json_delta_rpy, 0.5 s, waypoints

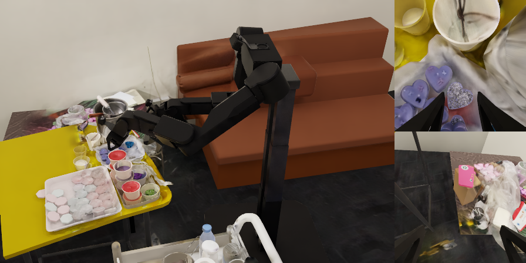R 602 -267 -58, 83 -9 -56, -2 -99 13, 99. L 735 50 39, 44 -19 -88, -39 -92 0, 42. Base. Camera 511 1689 1216, -7 -82 -56, -100 9 0

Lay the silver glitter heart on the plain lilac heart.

{"right": {"position": {"x": -0.1, "y": -0.4, "z": -0.2}, "rotation": {"roll": 0.0, "pitch": -0.3, "yaw": 0.1}}, "left": {"position": {"x": 0.0, "y": -0.7, "z": -10.5}, "rotation": {"roll": -0.1, "pitch": -0.4, "yaw": -0.1}}, "base": {"forward": 0.0, "left": 0.0, "turn_left": -0.1}}
